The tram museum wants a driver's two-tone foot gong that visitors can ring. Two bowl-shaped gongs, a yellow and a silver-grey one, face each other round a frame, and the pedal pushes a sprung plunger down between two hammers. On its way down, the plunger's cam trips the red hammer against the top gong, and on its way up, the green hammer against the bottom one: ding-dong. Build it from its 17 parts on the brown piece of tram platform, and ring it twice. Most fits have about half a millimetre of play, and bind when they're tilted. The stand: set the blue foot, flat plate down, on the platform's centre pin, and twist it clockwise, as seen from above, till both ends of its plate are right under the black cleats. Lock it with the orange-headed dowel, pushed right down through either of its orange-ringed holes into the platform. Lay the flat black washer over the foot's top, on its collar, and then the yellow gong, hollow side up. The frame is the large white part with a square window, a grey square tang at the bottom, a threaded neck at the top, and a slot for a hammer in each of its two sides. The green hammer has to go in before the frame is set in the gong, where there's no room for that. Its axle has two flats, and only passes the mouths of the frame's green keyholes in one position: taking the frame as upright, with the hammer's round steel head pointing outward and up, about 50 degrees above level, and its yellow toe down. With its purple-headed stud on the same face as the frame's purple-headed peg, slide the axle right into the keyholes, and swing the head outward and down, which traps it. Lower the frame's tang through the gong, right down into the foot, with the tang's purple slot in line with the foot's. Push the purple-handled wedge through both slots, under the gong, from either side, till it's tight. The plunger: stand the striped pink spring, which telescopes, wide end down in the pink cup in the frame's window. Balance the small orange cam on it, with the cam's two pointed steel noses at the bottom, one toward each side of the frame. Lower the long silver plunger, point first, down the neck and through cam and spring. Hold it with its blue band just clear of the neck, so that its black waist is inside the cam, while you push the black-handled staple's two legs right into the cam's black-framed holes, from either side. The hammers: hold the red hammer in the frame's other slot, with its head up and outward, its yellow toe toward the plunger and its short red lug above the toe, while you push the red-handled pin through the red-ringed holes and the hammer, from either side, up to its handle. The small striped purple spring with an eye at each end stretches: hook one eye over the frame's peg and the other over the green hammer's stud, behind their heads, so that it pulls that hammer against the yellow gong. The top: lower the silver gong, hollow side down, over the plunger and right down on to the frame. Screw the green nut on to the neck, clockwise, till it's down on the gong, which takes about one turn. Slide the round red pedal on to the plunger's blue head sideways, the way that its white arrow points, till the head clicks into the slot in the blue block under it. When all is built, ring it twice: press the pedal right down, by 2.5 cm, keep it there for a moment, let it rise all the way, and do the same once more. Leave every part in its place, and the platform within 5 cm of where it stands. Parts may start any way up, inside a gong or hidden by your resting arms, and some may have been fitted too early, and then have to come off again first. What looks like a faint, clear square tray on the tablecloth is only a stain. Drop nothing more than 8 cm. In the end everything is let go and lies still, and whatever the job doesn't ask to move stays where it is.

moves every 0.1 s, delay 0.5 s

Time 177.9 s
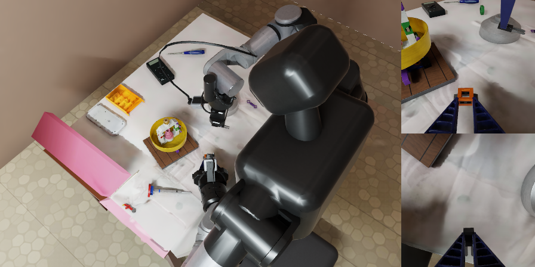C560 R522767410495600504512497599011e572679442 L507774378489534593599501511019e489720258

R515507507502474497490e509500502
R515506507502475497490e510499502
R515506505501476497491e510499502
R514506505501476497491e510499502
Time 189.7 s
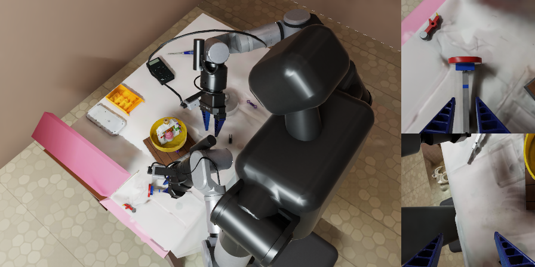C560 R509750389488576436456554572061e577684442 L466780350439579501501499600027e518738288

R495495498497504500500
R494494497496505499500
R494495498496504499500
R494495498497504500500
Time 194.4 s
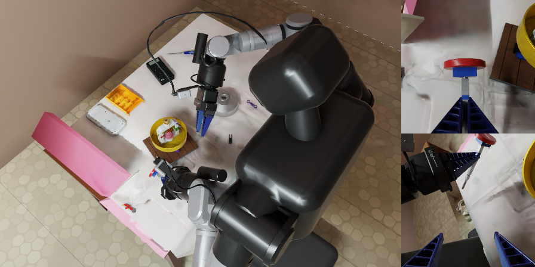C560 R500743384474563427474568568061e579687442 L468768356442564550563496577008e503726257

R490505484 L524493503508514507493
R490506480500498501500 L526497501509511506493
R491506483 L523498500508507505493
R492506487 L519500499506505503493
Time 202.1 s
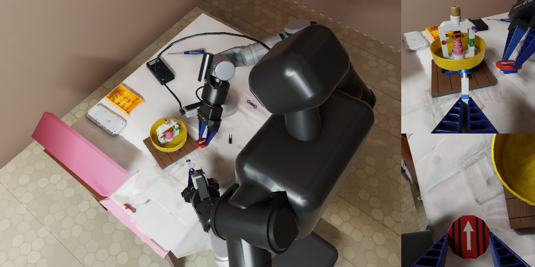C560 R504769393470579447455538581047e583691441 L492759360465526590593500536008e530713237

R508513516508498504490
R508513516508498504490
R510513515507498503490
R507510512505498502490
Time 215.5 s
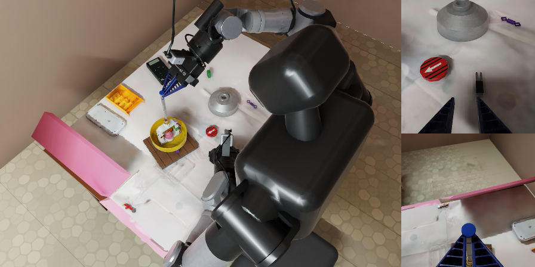C560 R471710401431550448440501580008e583678444 L526781397505549587600500495028e494730279

L504504503
L504504503499501500500
L505503502
L502501501
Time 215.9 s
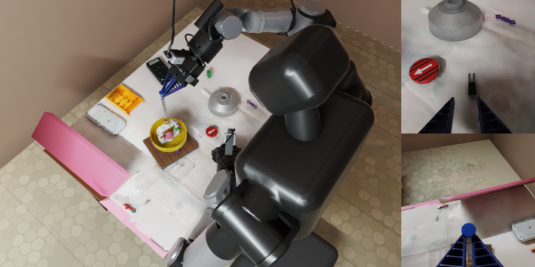C560 R470709401431550447440500580008e583678444 L529782398506549587600500493028e495731281

hold
hold
hold
hold
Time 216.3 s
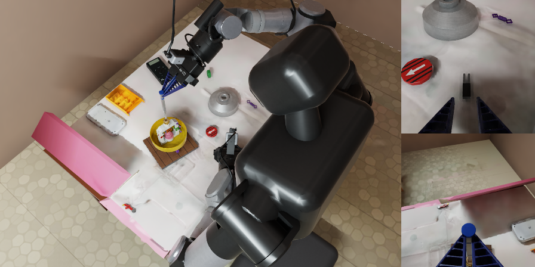C560 R470709401431550447440500580008e583678444 L531783399507550586600499492028e496732282

hold
L500508506497500500500
L500515512494500500500
L499514513495501501500
L499512511495501501500
L499510507496500501500
L499505506498500501500
L499504502
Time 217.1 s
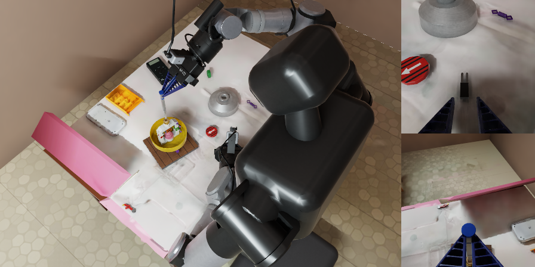C560 R470709401431550447440500580008e583678444 L531786402508554584600499492028e496732286

L499501502
L499501500500500500471
L500500500500500500471
L500500500500500500485
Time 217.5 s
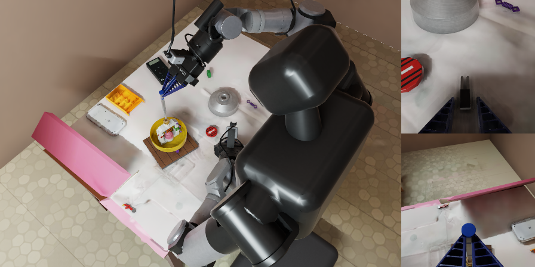C560 R470709401431550447440500580008e583678444 L531790405508558581600499491028e495732292

L499500500500500500490
L499500500500500500490
L500500500500500500490
L499487500
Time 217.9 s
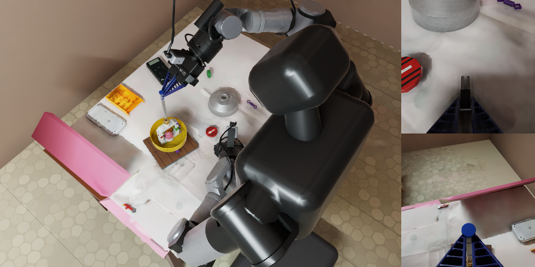C560 R470709401431550447440500580008e583678444 L531790405508558581600500491011e495732293

L498473500
L487462497502497500490
L475459493502493500490
L468462490502490500490
L466464490503490500490e496496480
L463468488503489500490e498497478
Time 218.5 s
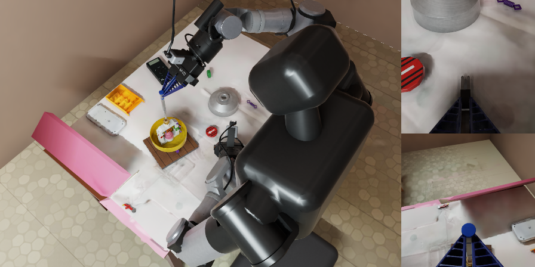C560 R470709401431550447440500580008e583678444 L531786404507559580600500491011e493731292

L461470487503488499490
L464477489503487499490
L466483491503487500490
L472487492502489500490
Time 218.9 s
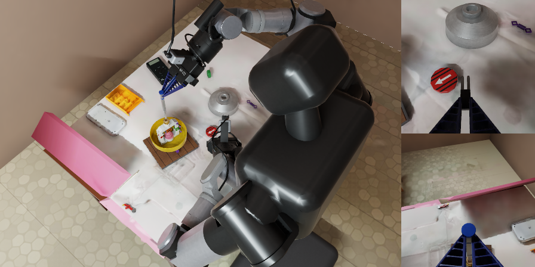C560 R470709401431550447440500580008e583678444 L518771401497557582600501503011e489729287

L470491493502487501490
L467494493502485501490
L478498495501489500490
L480500496501490500490
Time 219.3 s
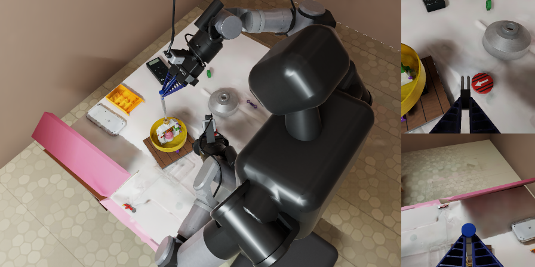C560 R470709401431550447440500580008e583678444 L503761396482554582598500521011e489728281

L478502496501489500490
L479503496501489500490
L486502498501493500490e511505500
L489502498501494500490
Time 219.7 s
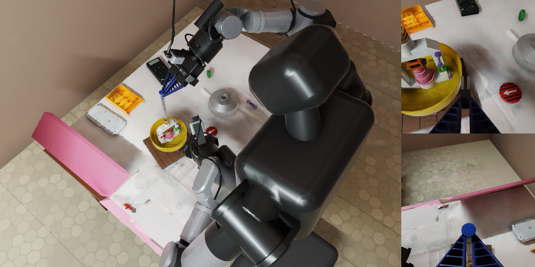C560 R470709401431550447440500580008e583678444 L492758393467552579592501538011e492729279

L488502498501494500490
L490502498500495500490
L491501498500496500490
L492501498501496500490
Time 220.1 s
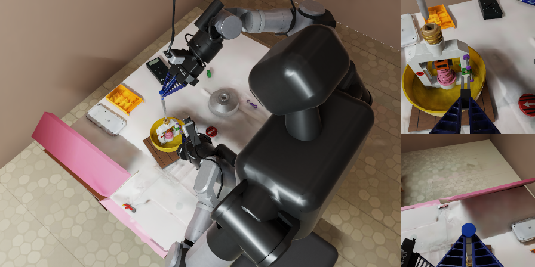C560 R470709401431550447440500580008e583678444 L485759392457551575587500550011e495731280

L492501498500496500490
L493501499500497500490
L492500499501497500490
L494500500
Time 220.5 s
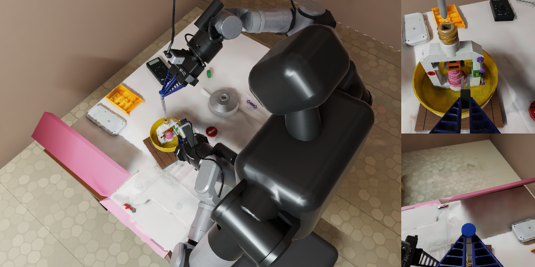C560 R470709401431550447440500580008e583678444 L481759392452550572583500555011e498732280

L498500500
hold
hold
hold
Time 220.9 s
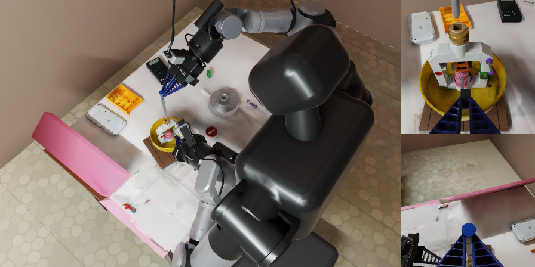C560 R470709401431550447440500580008e583678444 L478760391448549570581500559011e499733280

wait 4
R500502500501500501493
R500505500502500501493
R501505499
R501504500
R501502501
R501502501
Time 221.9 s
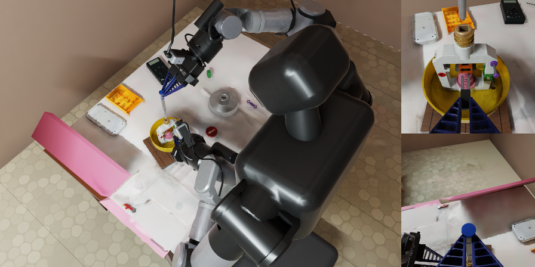C560 R470709401431550448440499580008e583678444 L478760391448549570580500560011e499733281

R501502501
R500502501
R500502501
R500502501
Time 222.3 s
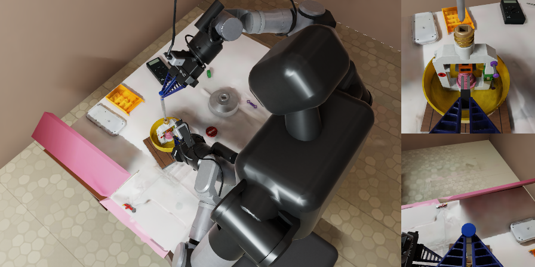C560 R470710400431550448439498580008e583678444 L478760391448549570580500560011e499733281

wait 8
R500502500
R501505499
R501507499
R501506498
R500505499
R500506499
R500507500
R500506500
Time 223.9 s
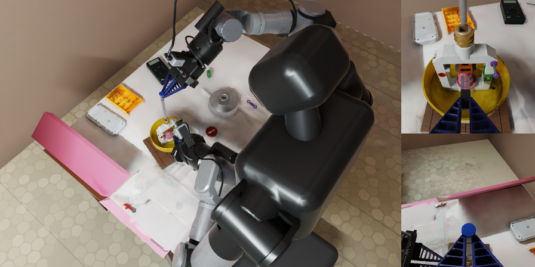C560 R470712401430550449440498580008e584679444 L478760391448549570580500560011e499733281

R500504500
R500504499
R500505499
R500506499
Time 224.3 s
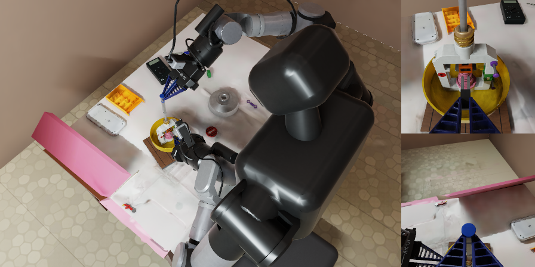C560 R470714401431550448440498580008e584680444 L478760391448549570580500560011e499733281

R500504500
R500504500
R500505500
R500506500
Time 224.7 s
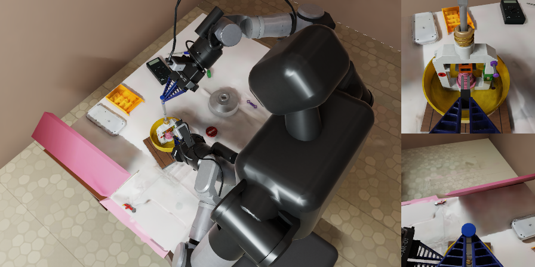C560 R470716401430550448440498580008e584681444 L478760391448549570580500560011e499733281

R500504500
R500504499
R500505499
R500506500
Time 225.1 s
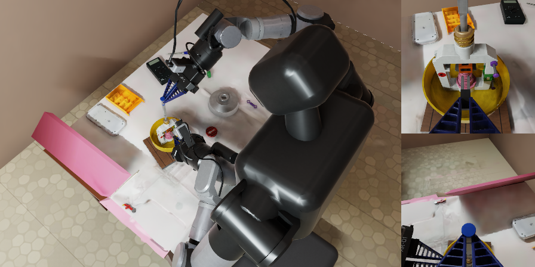C560 R470718400431550448440498580008e584682444 L478760391448549570580500560011e499733281

R500505500
R500504500
R500505500
R500506500
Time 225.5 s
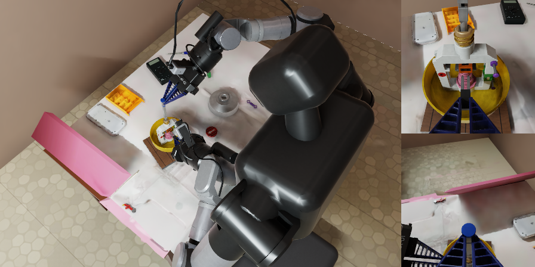C560 R470720400431550448440498580008e584683444 L478760391448549570580500560011e499733281

R500506500
R500506500
R500506500
R500506500
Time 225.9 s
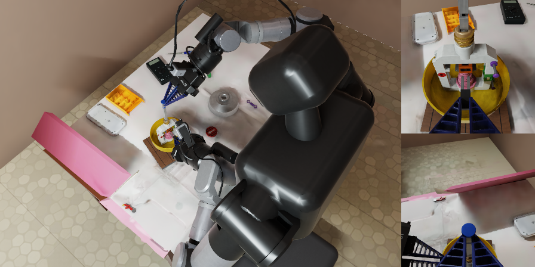C560 R470722401431550448440498580008e584684443 L478760391448549570580500560011e499733281

R500504500
R500504500
R500505500
R500507500
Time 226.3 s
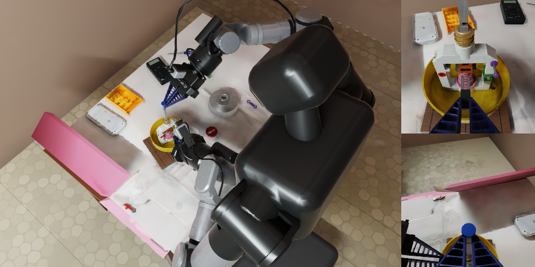C560 R470724401431550448440498580008e584685443 L478760391448549570580500560011e499733281

R500504500
R500504500
R499505500
R500507500
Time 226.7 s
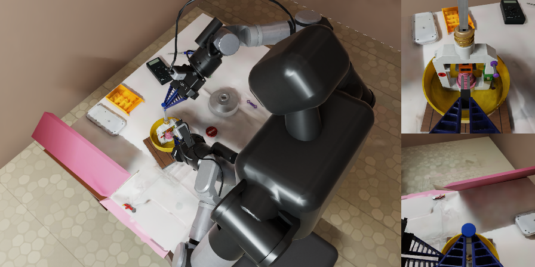C560 R470726401431550448440498580008e584686443 L478760391448549570580500560011e499733281

R500504500
R500505500
R500506500
R500508500
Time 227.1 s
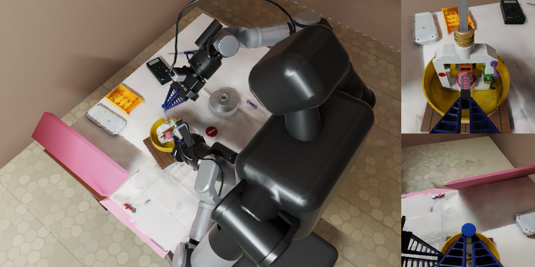C560 R470728400431550448439498580008e584687443 L478760391448549570580500560011e499733281

R500505500
R500504500
R500505500
R500507500
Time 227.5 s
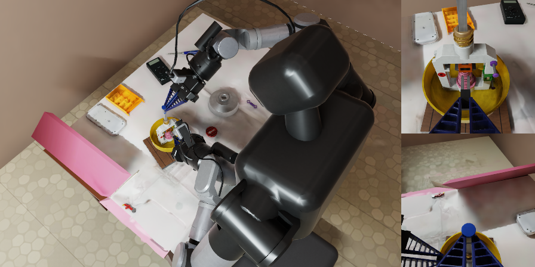C560 R470730400430550448440498580008e584688442 L478760391448549570580500560011e499733281

R501505500
R501505500
R500505500
R500507500
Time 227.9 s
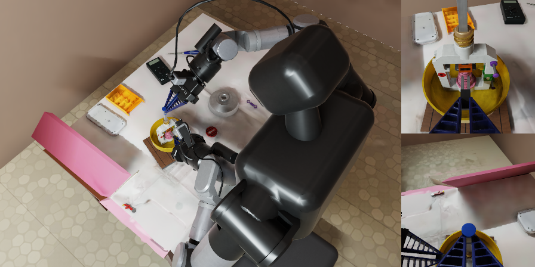C560 R470732400430550448439498580008e584689442 L478760391448549570580500560011e499733281

R500504500
R500504500
R500505500
R500507500
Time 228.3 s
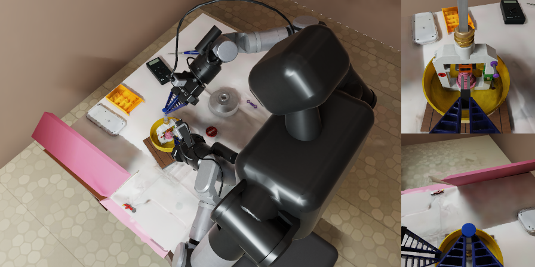C560 R470734400431550448440498580008e584690442 L478760391448549570580500560011e499733281

R500505500
R500504500
R500505500
R500507500
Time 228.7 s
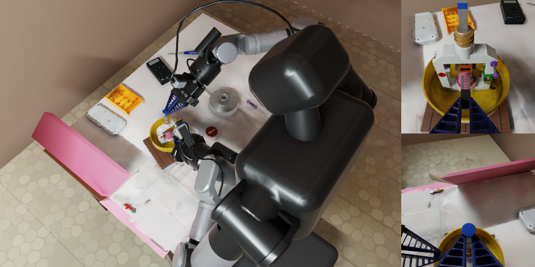C560 R470736400431550448440498580008e584691441 L478760391448549570580500560011e499733281

R500505500
R500504500
R500505500
R500507500
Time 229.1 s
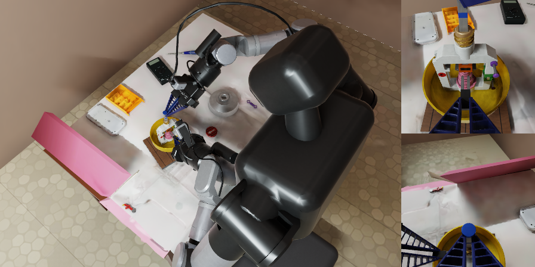C560 R470738400430550448439498580008e584692441 L478760391448549570580500560011e499733281

R501505500
R501502500
hold
hold
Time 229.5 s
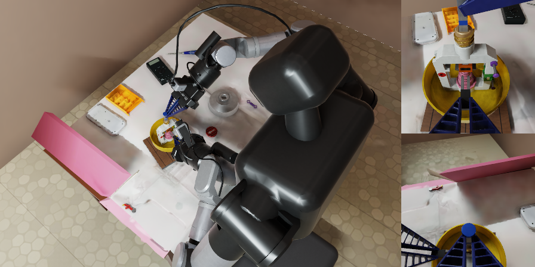C560 R470740400431550448439498580008e584693440 L478760391448549570580500560011e499733281

hold
hold
R500499500
hold
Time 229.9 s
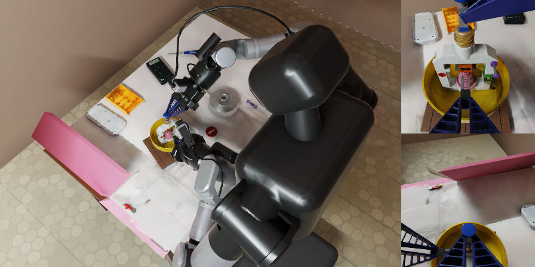C560 R470741400431550448440498580008e584694440 L478760391448549570580500560011e499733282

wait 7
L498500502496500503490
L497499504493499506490
L499499504496500505490
L501500502
hold
hold
hold
hold
hold
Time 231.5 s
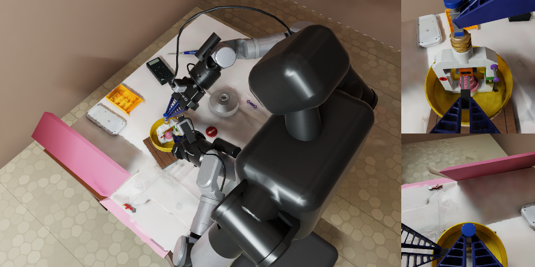C560 R470741400431550448440498580008e584694440 L477760392445550567579508560011e499734285

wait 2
L498501501
L497501502
L497500503
L497499503
L498499503
L498499503
L498499503
L498499503
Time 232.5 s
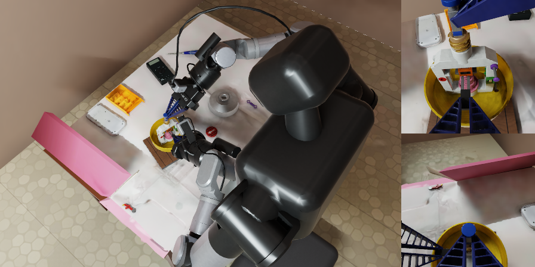C560 R470741400431550448440498580008e584694440 L477760393445550566580508560011e499733285

L498500503
L498500502
L497500503
L497500503
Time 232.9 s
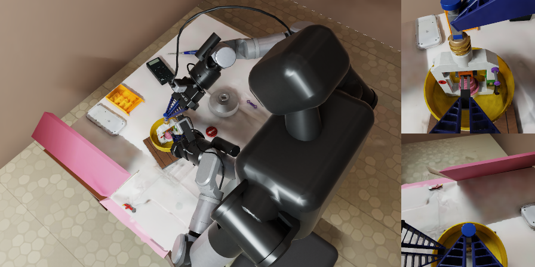C560 R470741400431550448440498580008e584694440 L476760394445550566580508560011e498733286

L496500504
L496500504
L496500505
L496500505
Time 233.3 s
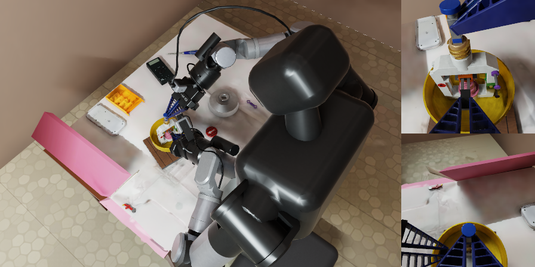C560 R470741400431550448440498580008e584694440 L475760395445550567580508560011e498733287

L496500504
L496500504
L497500503
L498500501
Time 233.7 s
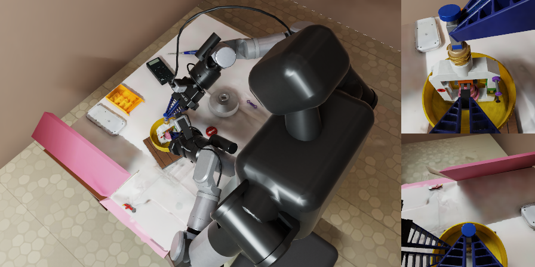C560 R470741400431550448440498580008e584694440 L474760396445550567580508560011e497733288

L500500500
hold
L500500499
hold
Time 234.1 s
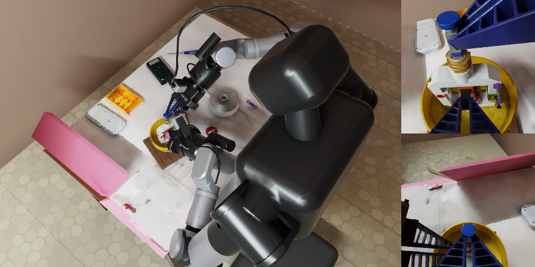C560 R470741401431550448440498580008e584694440 L473760398445550567580508560011e497733290

R500500499500501500514 L500500500500500500514
R500500499500501500510 L500500500500500500510
R500501500500500500507 L500500500500500500507
R500501502
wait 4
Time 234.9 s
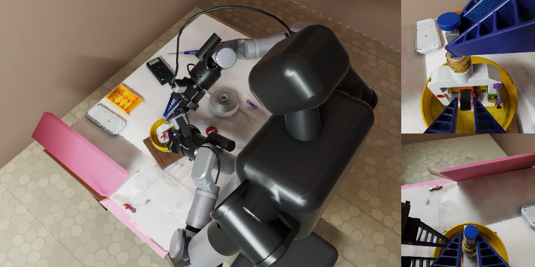C560 R470741400430550449440498580018e585693440 L473760398445550567580508560020e497733289

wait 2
R511494508 L507493489
R522488516 L514487478
R516491512 L512491485
R513499507498503496500 L499502483498497495500
R518503507495506492500 L489508472496494492500
R520505509495507492500 L486507471496493493500
R520507507494507492511 L485508473496493493511
